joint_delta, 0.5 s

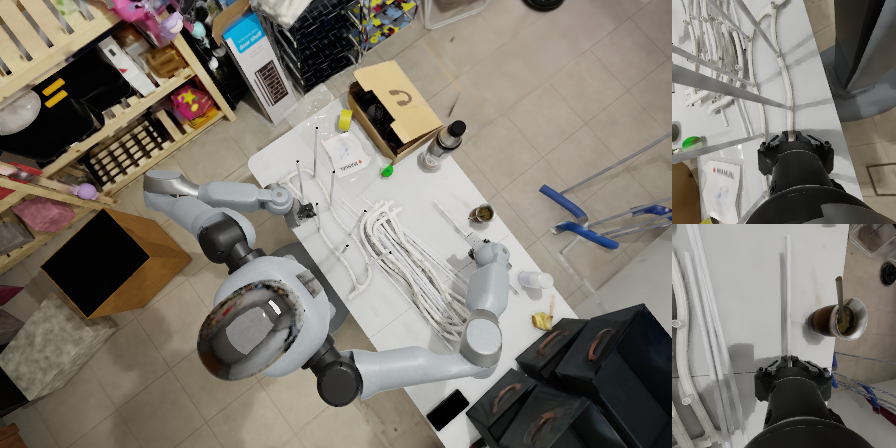R joints -157 -61 74 59 38 -15 -33, 655 -306 35, 31 0 -95, 95 0 31, 9. L joints 106 -34 -20 -130 41 19 52, 230 210 16, 27 -26 -93, -91 26 -33, 14. Camera 166 -11 1401, 8 10 -99, 77 -64 0

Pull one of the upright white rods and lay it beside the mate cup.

R489475469465533524514491 L501500503504499502505486
